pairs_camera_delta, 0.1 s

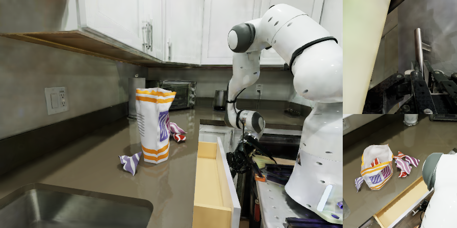R 274 280 762, -59 69 -42, -77 -64 2, 11. Camera 309, 2 -98 -21

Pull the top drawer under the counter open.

position x=-2 y=+2 z=+2 rotation rx=+0.1 ry=-0.6 rz=-0.1 grip=+20
